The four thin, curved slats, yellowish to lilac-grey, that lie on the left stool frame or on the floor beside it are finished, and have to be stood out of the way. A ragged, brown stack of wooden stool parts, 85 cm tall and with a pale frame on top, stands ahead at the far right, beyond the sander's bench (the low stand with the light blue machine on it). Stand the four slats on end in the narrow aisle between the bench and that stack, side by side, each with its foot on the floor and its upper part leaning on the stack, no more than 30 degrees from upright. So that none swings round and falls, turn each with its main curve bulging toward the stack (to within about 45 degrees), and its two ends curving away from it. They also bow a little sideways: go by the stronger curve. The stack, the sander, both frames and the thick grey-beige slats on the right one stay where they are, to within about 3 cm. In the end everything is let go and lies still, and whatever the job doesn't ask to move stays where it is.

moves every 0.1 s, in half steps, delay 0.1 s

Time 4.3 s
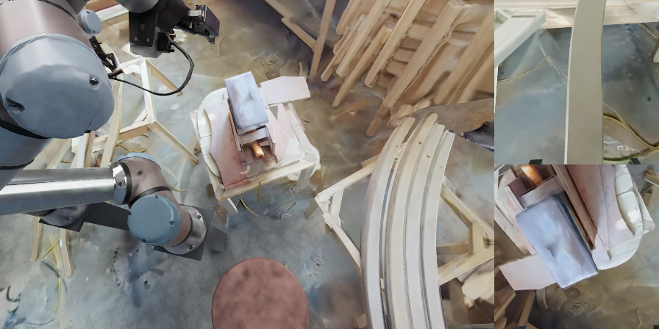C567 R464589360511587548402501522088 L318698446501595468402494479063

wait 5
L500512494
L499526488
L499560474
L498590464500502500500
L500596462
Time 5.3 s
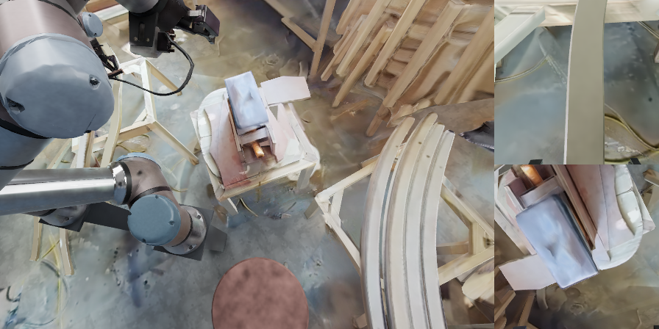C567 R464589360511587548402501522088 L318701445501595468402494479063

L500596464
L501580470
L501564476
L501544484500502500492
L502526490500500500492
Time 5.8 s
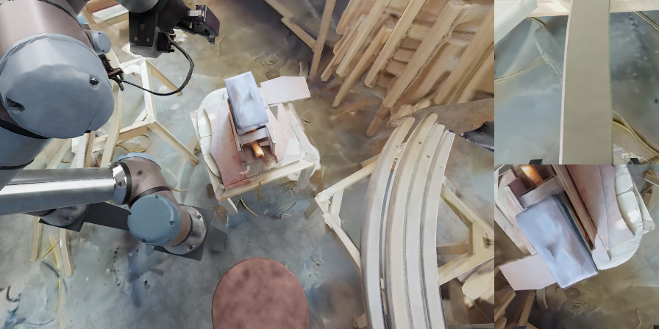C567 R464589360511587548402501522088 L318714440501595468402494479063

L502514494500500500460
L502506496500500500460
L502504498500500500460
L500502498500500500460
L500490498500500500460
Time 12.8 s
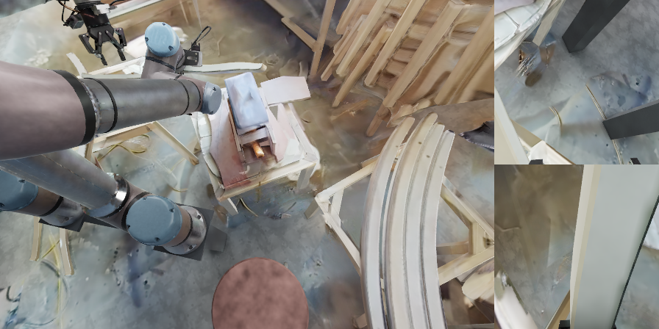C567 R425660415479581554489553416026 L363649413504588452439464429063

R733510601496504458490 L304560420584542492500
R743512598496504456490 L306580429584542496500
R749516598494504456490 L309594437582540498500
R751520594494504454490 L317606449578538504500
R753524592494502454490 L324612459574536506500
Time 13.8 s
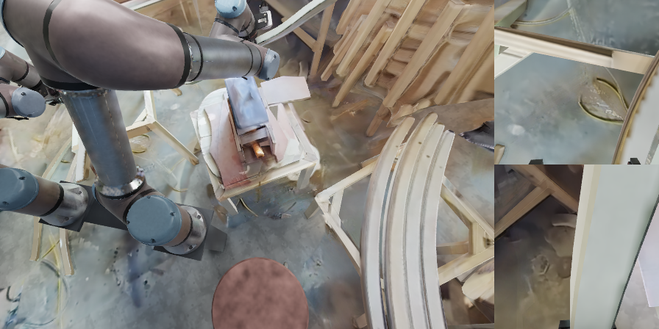C567 R497666444518585550511549413026 L309676399498596529413513453063

R752548578494502454490 L393606527538524532500
R752554572492502454490 L412598534532522532500
R752560570492500454490 L426590540526520533500
R749568564490498452490 L446572535519516527500
R747574562490496452490 L461556530513512521500
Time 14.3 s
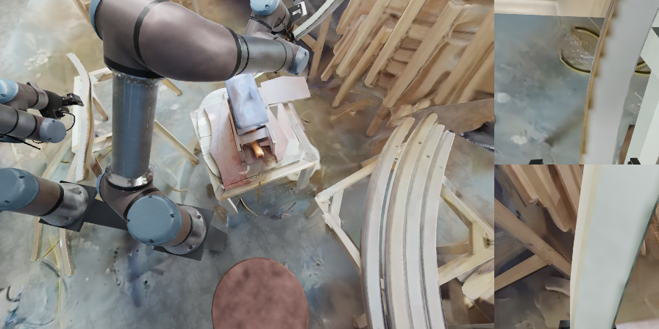C567 R535673456538580547521542412026 L294691403489587548406507467063

R743588550484492453490 L475536519509508514500
R738602542480490455490 L485522511504504508500
R719626519466482462490 L492512506
R700646500454474468490 L496508504
R663654480447470479490 L498504502
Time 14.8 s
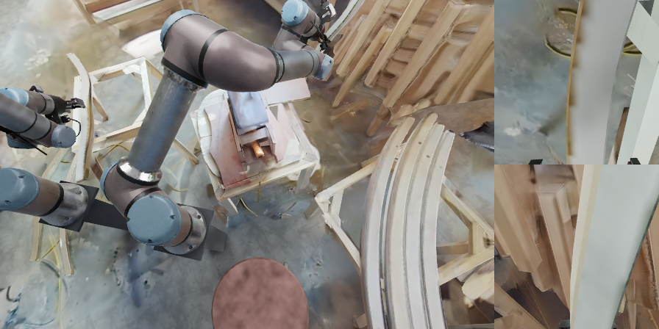C567 R571686464554573542534527410026 L290696406485584553404501471063

R633654467443468487490 L498504502
R597628467452472494490
R569602471462478498490
R543566480474484499490
R525540487484490501490
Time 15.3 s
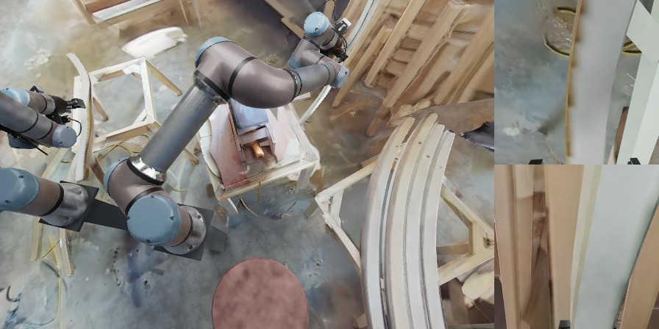C567 R590706460554578531548501412026 L290697406485584553404501471063

R514522491492494500490
R508512494
R504508496
R502506498
R502504498
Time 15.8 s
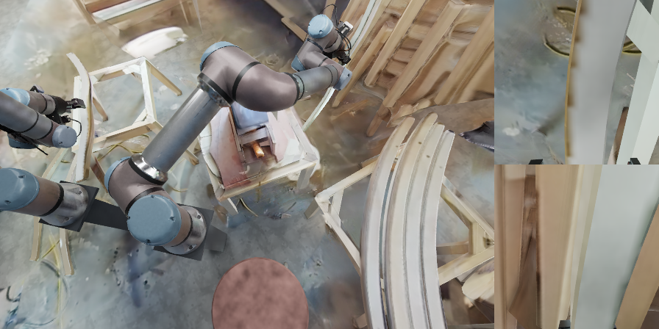C567 R592710459553580529551497414026 L290697407485584553404501471063

hold
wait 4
R502512500500502502490 L498512506
R506524500500504502490 L497524512500500498500
R514550503498506504490 L489554531
R520574505498506506490 L486582549500500496500
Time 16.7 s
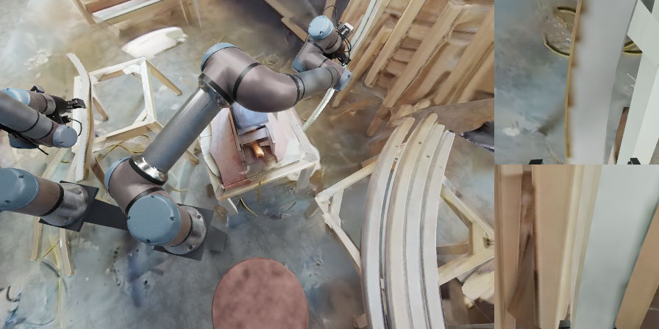C567 R593712459552580528551497414026 L290698407485584553404501471063

R520576507496504506490 L485588555
R518572507496502506490 L485588553
R514560505498500506490 L486574545
R510548506 L490560535
R508534504 L493542524500500500492
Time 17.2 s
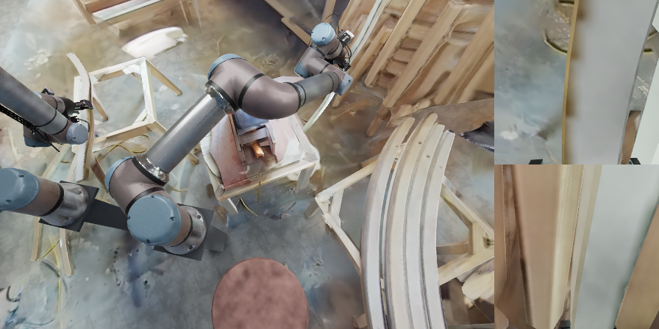C567 R595722460551582526549498413026 L288709414486584553404503471063

R504520502 L495526514500500500492
R502512502 L496516508500500500460
R500506500 L498508504500500500460
R500504500498500500516 L498506502500500500460
R500502500498500500516 L500504500500500500460
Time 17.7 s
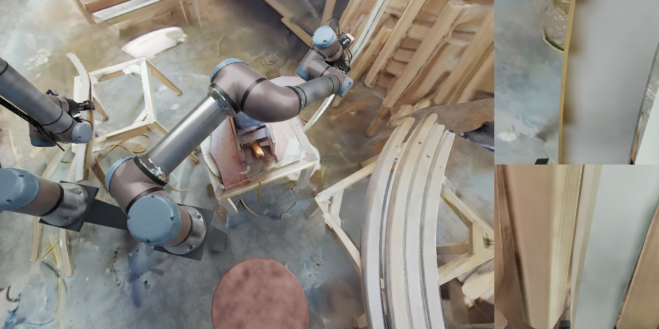C567 R596725460550583527550498413026 L287713417486584553404503471048

R500500500498500500516 L500490500500502500460
R500500500500500500516 L500500500500500500460
R500500500500500500511 L500500500500500500460
hold
hold
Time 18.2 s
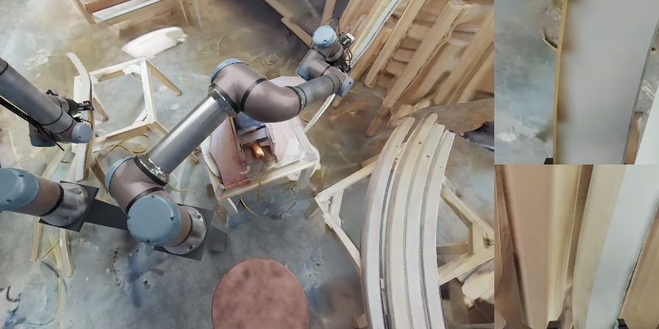C567 R596725460550583526549498413042 L287713417486584553404503471042

hold
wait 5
L500496502
L500492502
L500478502
L500466502
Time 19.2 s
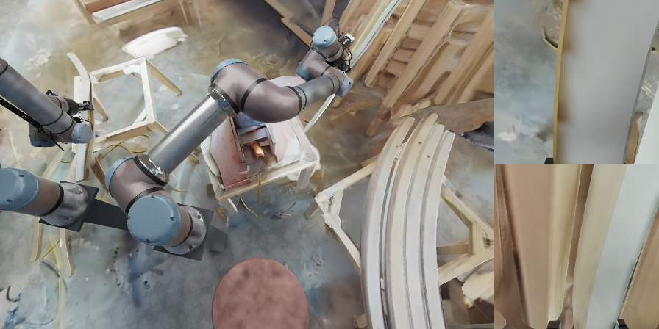C567 R596725460550583526549498413042 L287713416486584553404503471042

L500442502
L500426502
L529406517502512504490
L560394531506524508490
L600410545509542516490
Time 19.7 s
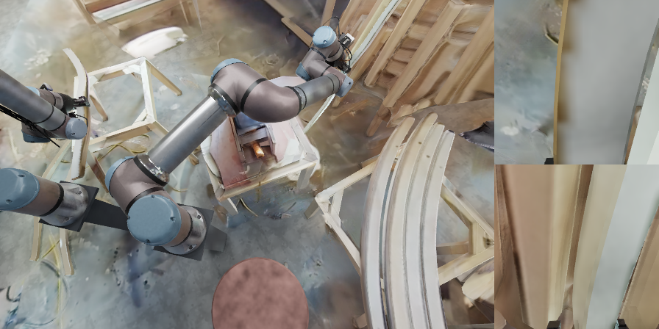C567 R596725460550583526549498413042 L288705417487584553404503472041

L633430556511556521490
L659452554513566525490
L675468551513572529490
L685476547514574531490
L688484539514576533490
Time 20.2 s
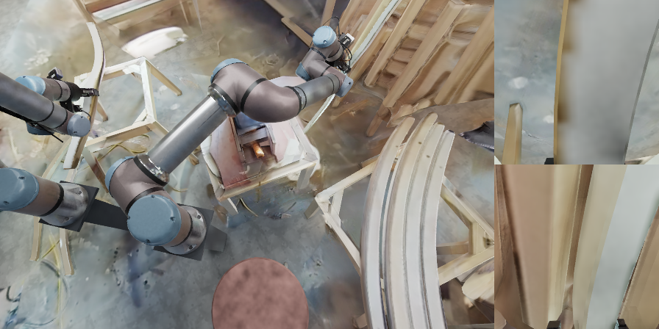C567 R596725460550583526549498413042 L308695425494580560400493500041

L692488533514576533490
L696490530516576533490
L698492528520576533490
L700494528522576531490
R492486494 L702496528525574529490
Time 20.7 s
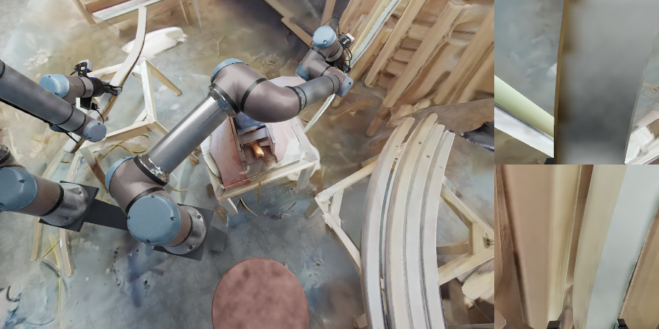C567 R596725460550583526549498413042 L337694430506575566411475537041

R484474491 L704498528527574529490
R459432478 L708496526531574526490
R438390469 L710496526533574524490
R442400461513506519500 L714494526535574522490
R454418454524512541500 L716492525539574520490
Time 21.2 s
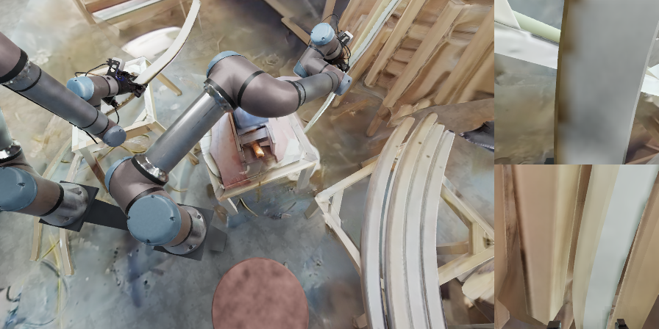C567 R592719458549583526549498413042 L367693435523567571436456563041

R475424473539522566500 L718488525541574516490
R494422490548530586500 L720482527545574514490
R493382514551540596519 L722474527548574508490
R489342529549548602519 L724466527552572503490
R470300546541556598519 L722452529554570497490
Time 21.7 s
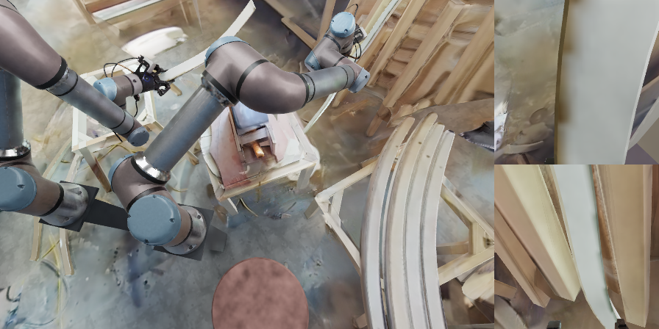C567 R588707455524589538534529411042 L400692439546554570466437570041

R451272556533562597518 L720440529558568493490
R418264574522566589500 L700434528554562489490
R388264590514566583500 L678432527549554488490
R345294600502562572500 L637444521539542488490
R305322606489554563500 L603454515532532490490
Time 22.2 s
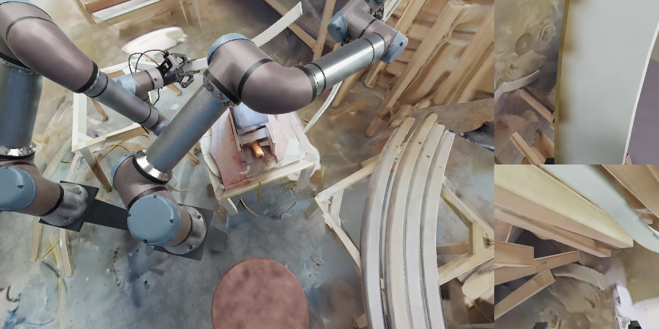C567 R580676465495586550485549414060 L431684444570534563486420558041

R268368589476542551500 L567468511520520493490
R239404573464532542500 L538480506512512495490
R221436536456520534500 L520488503506506498490
R210458506449510531500 L510492502
R208474468443502531500 L504494502
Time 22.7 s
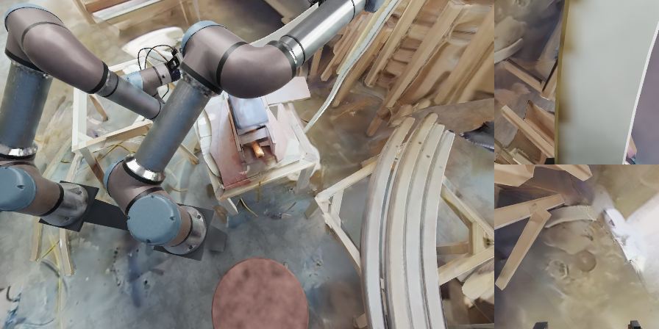C567 R545657478481589542455530416060 L442680445578525558489415551041

R209484438439498531500 L502496500
R213490410438492533500
R216496392438490533500
R222506379438486533500
R225514371438486533500
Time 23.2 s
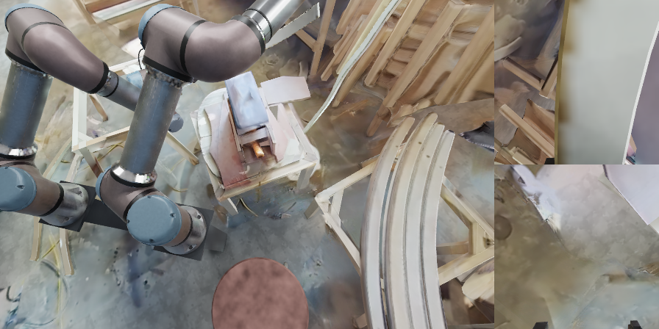C567 R501655469465593512455495411060 L442679446578525557489415551041

R246526374441484531500
R266534377445484529500
R315532399457486522500
R360530421467490518500
R409520448479494511500
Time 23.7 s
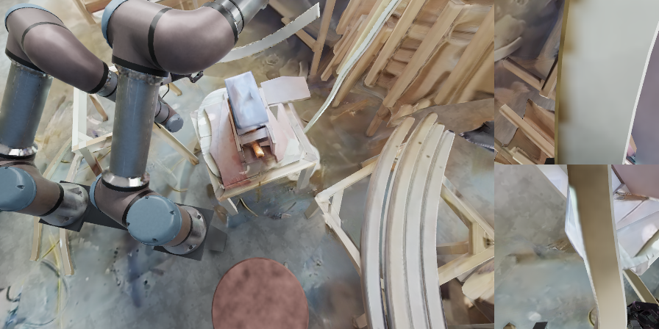C567 R465660451451586483465463414060 L442679445578525557490415551041

R446510469486496507500
R471504483492498502500
R486500491
R492498494
R496498496
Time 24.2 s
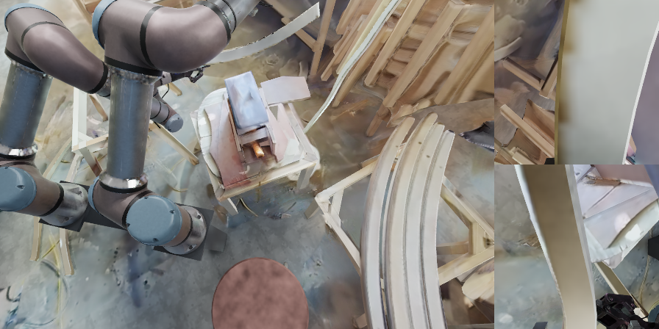C567 R456662446449582475468455417060 L442679446578525558489415551041

hold
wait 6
R494514502
R486528503502498502500
R466560498
R446586493
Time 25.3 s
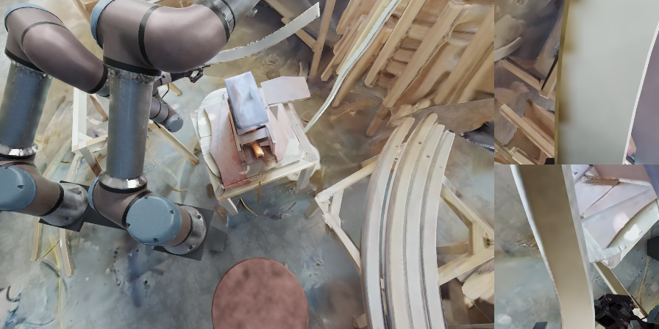C567 R455663446449582475468455417060 L442679445578525558489415551041

R441594487
R443590483
R453574482
R461558484
R473538489500500500492
